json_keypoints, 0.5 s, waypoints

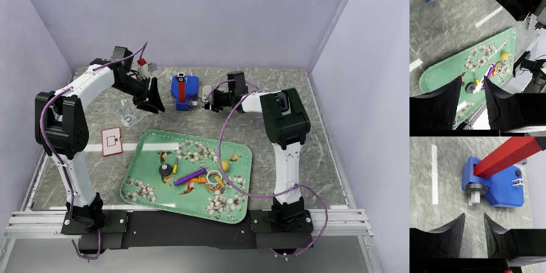R 474 -52 63, 30 85 -43, 87 -5 50, 33. L 373 114 151, 12 -70 -70, -30 -70 65, 37. Camera -197 -38 878, 53 -2 -85, -1 -100 1
{"right": {"points": [437.8, -154.4, 114.7, 450.7, -51.1, 49.4, 496.4, -53.7, 75.6]}, "left": {"points": [358.9, 198.3, 235.6, 365.0, 94.3, 169.6, 381.9, 134.4, 132.6]}}

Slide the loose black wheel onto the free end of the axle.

{"right": {"points": [438.9, -154.5, 115.0, 450.7, -51.3, 49.3, 496.5, -53.5, 75.4]}, "left": {"points": [294.0, 186.2, 227.7, 309.0, 95.5, 145.4, 277.8, 134.5, 116.9]}}
